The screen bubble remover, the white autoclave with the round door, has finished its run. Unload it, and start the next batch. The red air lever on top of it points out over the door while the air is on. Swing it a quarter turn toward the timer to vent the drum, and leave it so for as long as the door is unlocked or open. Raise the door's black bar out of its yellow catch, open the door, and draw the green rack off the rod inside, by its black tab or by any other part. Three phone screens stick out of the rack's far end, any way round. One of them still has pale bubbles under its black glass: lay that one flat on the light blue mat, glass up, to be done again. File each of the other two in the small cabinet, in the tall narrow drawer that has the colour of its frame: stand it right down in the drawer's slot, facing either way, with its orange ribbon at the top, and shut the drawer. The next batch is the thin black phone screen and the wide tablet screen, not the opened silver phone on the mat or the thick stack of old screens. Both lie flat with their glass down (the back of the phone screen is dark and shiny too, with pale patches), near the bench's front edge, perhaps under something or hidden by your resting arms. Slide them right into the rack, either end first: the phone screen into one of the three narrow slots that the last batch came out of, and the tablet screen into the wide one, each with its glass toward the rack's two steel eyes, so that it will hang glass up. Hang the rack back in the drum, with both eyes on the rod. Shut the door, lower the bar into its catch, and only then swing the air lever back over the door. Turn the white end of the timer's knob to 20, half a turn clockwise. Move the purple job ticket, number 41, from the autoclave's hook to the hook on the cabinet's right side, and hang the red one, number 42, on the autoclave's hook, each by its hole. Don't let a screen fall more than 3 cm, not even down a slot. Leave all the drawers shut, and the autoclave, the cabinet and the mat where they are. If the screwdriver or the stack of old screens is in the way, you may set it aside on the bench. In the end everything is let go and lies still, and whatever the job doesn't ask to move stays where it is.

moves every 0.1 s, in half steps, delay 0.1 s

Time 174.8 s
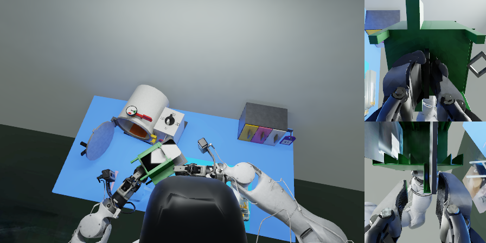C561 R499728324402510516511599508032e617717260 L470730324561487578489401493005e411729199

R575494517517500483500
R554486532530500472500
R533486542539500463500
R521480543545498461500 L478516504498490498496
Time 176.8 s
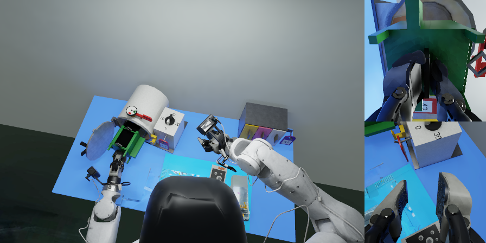C561 R523717353440556557568500573032e621697269 L437765357507500600500400500005e430744217

R502504500 L507500512
R502506500 L504504502
R502506500 L504504500
R502504500 L504504500
R502504500 L502504500
R502506500 L502504500
R502506500 L504504500
R502506500 L504504500
R502504500 L502504500
R502504500 L502504500
R502504500 L504504500
R502504500 L504504500
R502504502 L509502511
L516502521502500500496
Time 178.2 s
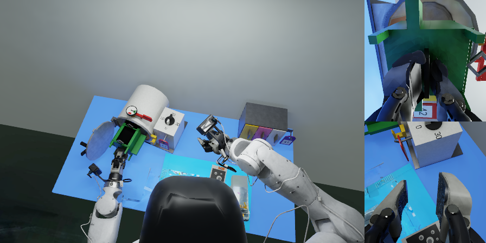C561 R523717353440556557568500573032e621697269 L438765360507500600500400500005e430745221

L520500527
L518502529
L521502537
L523502544
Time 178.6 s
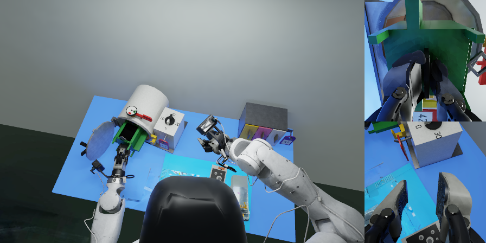C561 R523718353440556557568500573032e621697269 L440765365507499600500400499005e432746226

L528502552
L528502560
L530502560
L530500558
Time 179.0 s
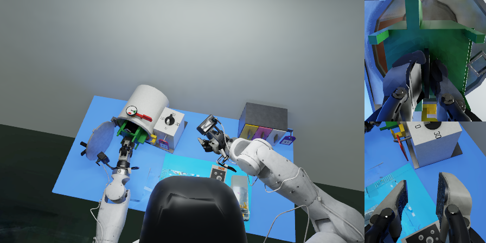C561 R523718353440556557569500573032e621697269 L445766375507499600500400499005e434747235

L528500550
L525500544
L523500540
L521498541
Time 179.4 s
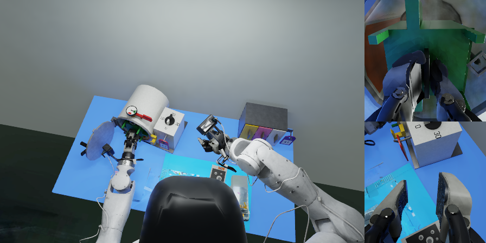C561 R523718353440556557569500573032e621697269 L449766386507499600500400499005e437746246

L516504527
L511510515
L508512505
L506504504
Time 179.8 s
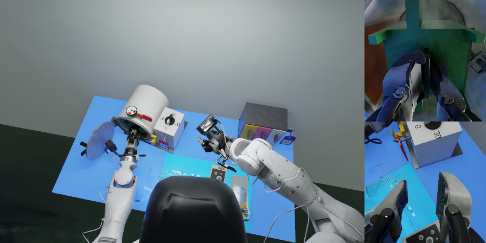C561 R523718353440556557569500573032e621697269 L451767389507499600500400499005e438746250

L504504502
L504504502
L504502502
L504502500
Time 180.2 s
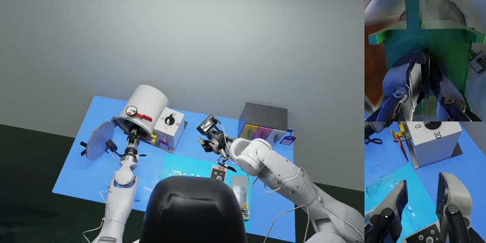C561 R523718353440556557569500573032e621697269 L451767389507498600500400498005e438746251

L504504500
L504502500
L504502500
L504504500
L504504502
L504502502
L504502500
L504502500498500500526
L504502500498500500526
L504504500500500500520
L504508500
L504512500
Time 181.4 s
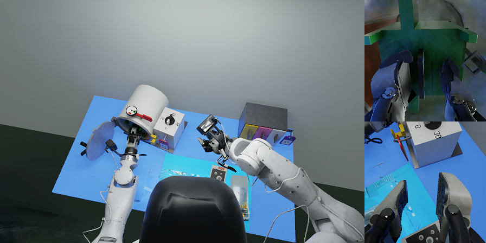C561 R523718353440556557569500573032e621697269 L451766390507497600499400497029e438746251

L504510500
L504510500
L504508500
L504508500
L504508500
L504508500
L504508500
L502508500
